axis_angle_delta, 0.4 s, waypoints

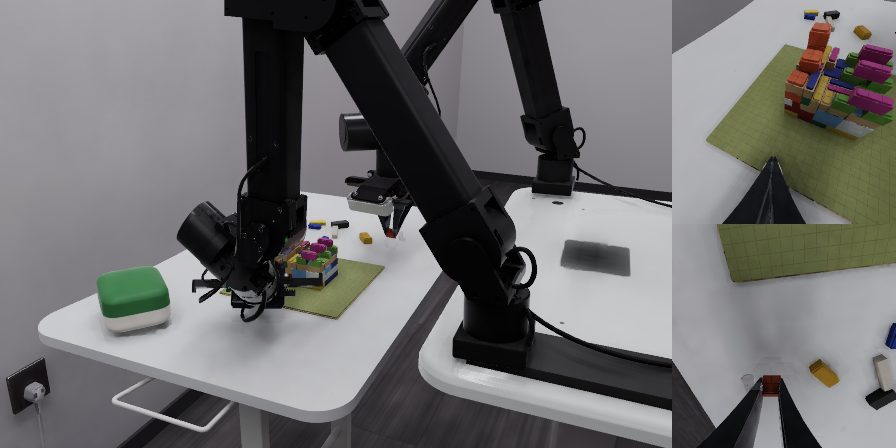R 246 -118 39, 0 -1 -100, 99 -11 0, 15. L 346 155 16, 34 -75 -57, -91 -41 1, 0. Camera -72 841 409, 38 -86 -34, -91 -40 0

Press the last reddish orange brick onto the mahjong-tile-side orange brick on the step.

right position: 1.3 2.6 0.9; rotation: 0.96 -0.19 -0.22 37.2; gripper: 1.0
left position: 0.0 0.0 0.0; rotation: 0.79 0.60 0.05 0.1
